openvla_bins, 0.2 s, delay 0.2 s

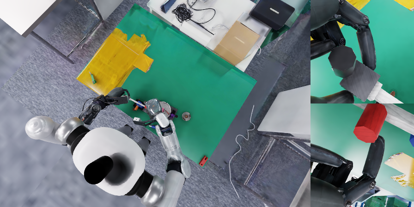R -58 24 968, -20 -13 97, -27 -95 -18, 35, tips 79 128 64, 55 133 144, 33 96 74, 11 104 76, -12 113 68. L -188 -38 990, 64 31 70, -43 91 0, 25, tips 46 -127 87, 4 -132 147, -10 -96 73, -31 -98 75, -50 -97 68. Camera 1117, 1 -13 -99

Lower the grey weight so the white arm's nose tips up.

126 129 126 128 128 128 103 128 128 128 128 128 128 128 128 128 128 128 128 128 128 128 128 128 128 128 128 128 40 128 128 128 128 128 128 128 128 128 128 128 128 128 128 128
